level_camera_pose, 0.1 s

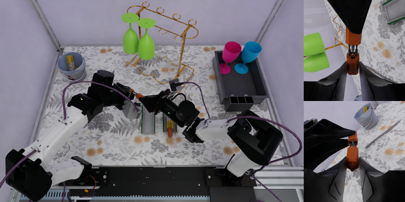R -39 741 445, -75 -10 66, 46 64 62, 20. L -104 740 479, 62 62 48, -34 77 -54, 20. Camera 945, -1 86 50, 100 1 0
R490685361425490566546564562020 L474685370562562548466577446020

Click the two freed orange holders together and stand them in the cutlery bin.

R490685361425490566546564562016 L477685368564562545464577447014
